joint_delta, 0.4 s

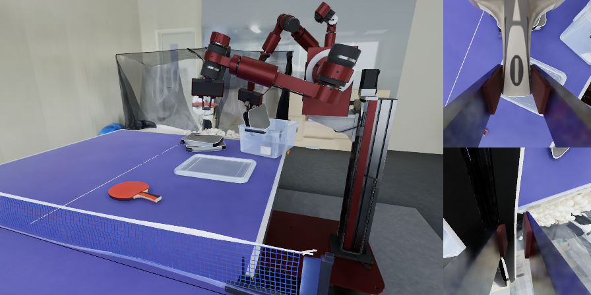R joints 39 127 -88 -101 -6 -27 142, 434 -378 250, 13 -39 -91, 94 -24 23, 15. L joints -17 85 8 -76 -103 68 -5, 571 57 323, 20 -30 -93, -90 -43 -5, 30. Camera 89 1238 482, 31 -91 -29, -95 -32 0

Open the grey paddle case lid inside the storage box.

R450528468470546597483485 L500500500500500500500470
